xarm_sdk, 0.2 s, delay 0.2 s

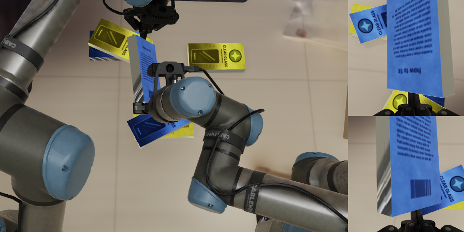R 307 -7 233, 22 24 -94, 10 -97 -22, 0. L 511 17 239, -27 19 -94, -11 97 22, 0. Camera 1 -1 1236, 28 -6 -96, -1 -100 6
right.set_servo_cartesian([307.1, -6.5, 233.5, -166.7, -13.9, 2.8])
right.set_gripper_position(3)
left.set_servo_cartesian([511.5, 16.6, 238.7, 166.7, -14.0, -170.2])
left.set_gripper_position(4)

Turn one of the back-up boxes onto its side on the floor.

right.set_servo_cartesian([299.1, 14.1, 218.5, -162.5, -14.1, -2.9])
left.set_servo_cartesian([498.8, 21.6, 220.1, 162.8, -14.4, -173.7])
left.set_gripper_position(0)
